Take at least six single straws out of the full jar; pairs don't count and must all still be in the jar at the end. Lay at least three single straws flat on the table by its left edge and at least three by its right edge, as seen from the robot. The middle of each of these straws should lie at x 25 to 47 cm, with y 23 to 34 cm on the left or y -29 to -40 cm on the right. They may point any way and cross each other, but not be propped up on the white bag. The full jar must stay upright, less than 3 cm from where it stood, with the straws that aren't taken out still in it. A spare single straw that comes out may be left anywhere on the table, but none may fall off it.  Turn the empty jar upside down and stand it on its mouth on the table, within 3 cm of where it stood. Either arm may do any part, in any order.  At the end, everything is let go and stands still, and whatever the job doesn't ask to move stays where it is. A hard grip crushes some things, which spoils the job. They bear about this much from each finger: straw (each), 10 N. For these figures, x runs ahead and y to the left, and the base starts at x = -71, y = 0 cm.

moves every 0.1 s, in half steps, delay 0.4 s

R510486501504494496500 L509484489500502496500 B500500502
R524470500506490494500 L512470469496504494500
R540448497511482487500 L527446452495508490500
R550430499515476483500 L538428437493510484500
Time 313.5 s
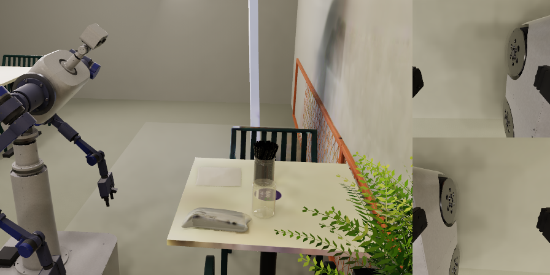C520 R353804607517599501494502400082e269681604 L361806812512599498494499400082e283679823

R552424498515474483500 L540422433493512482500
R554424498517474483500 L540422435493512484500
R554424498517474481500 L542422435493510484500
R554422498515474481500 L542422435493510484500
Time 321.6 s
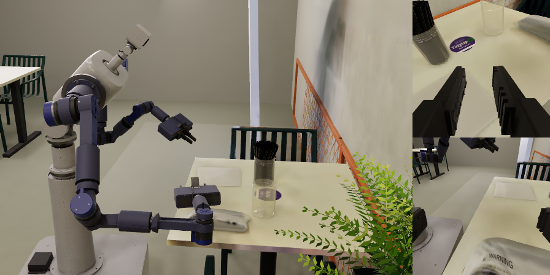C520 R487681613485517597599499515082e412671541 L485678722573542446436515425019e369699794

B518496505
B518496505
B518496505
B519496504
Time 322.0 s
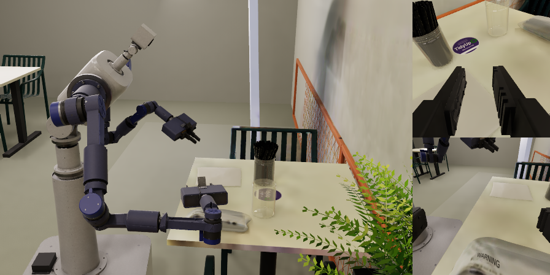C520 R493681613484517597599499516082e418671541 L490678722574542447437515424019e373699793

B519496504
B519496504
B519496504
B519496505
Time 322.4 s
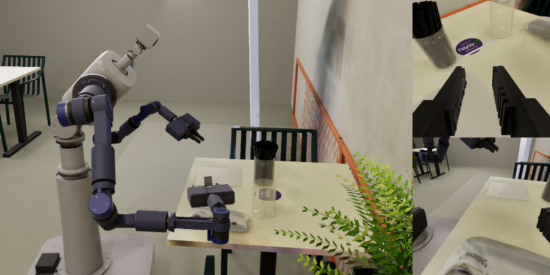C520 R498681614483517597599499517082e424671541 L494678723574542447437515423019e377699793

B519496505
B518496505
B518496504
B518496504
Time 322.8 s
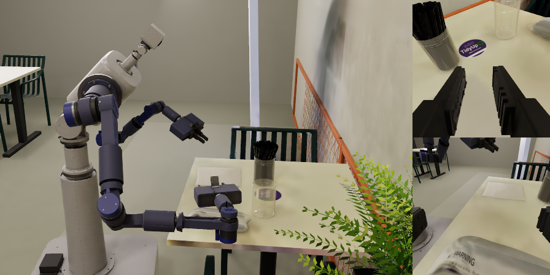C520 R504681614482517597598499518082e430671541 L499678723574542448438515423019e381699792

B518497504
B519497504
B519497505
B519496505
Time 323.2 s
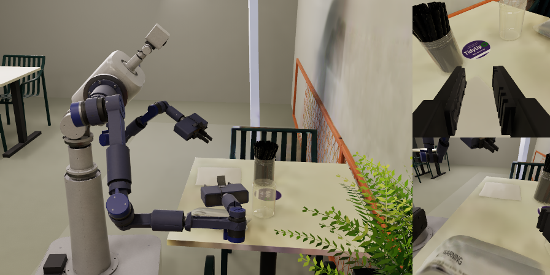C520 R509681615482517597598499519082e436671541 L504678724575542449439515422019e385699792

B519496505
B519496505
B519496504
B519496504
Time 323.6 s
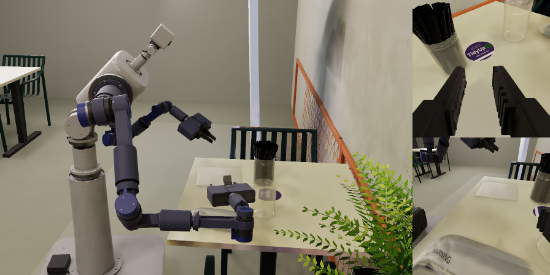C520 R515681616481517597598499519082e442671541 L508678725575542449439515422019e389699792

B518496504
B518496504
B518496504
B518496504
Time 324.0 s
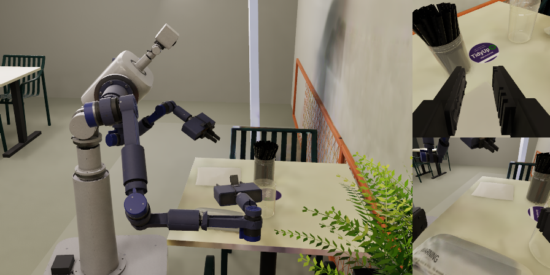C520 R520681617480517597598499520082e449671541 L513678725576542450440515421019e393699791

B519497505
B519497505
B519497504
B519497505
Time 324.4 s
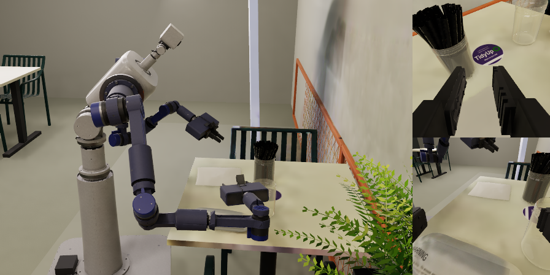C520 R526681617479517596598499521082e455671541 L518678726576542451441515421019e398699791

B519497504
B519497504
B519497505
B519497505
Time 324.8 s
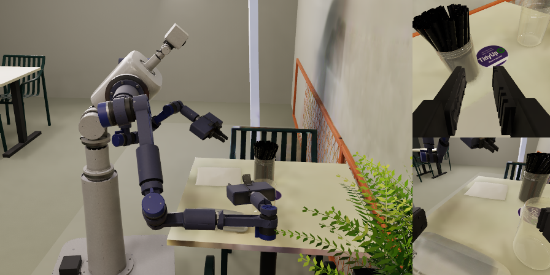C520 R531681618478517596598499522082e461671542 L522678727577542451441515420019e402699791

B518497504
B518497504
B518497505
B519497505
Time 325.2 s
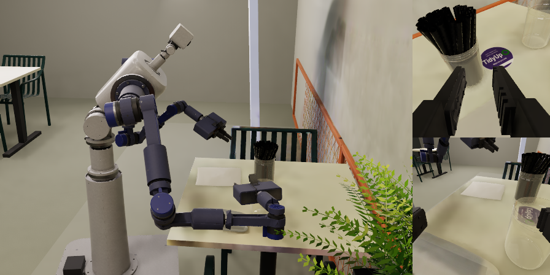C520 R537681619478517596597499523082e467671542 L527678727577542452442515420019e406699791

B519497504
B519497505
B519497504
B519497504
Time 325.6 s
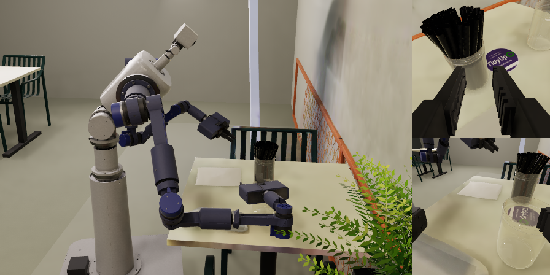C520 R542681620477517596597499524082e473671542 L531678728577542452443515420019e410699790

B519497505
B519497505
B519498505
B519498504
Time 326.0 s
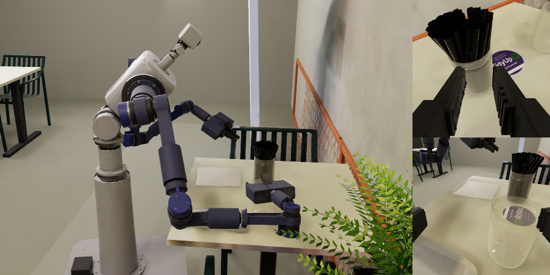C520 R548681621476517596597499524082e479671543 L536678729578542453443515419019e414699790

B519498504
B519498504
B514499503
B509500502
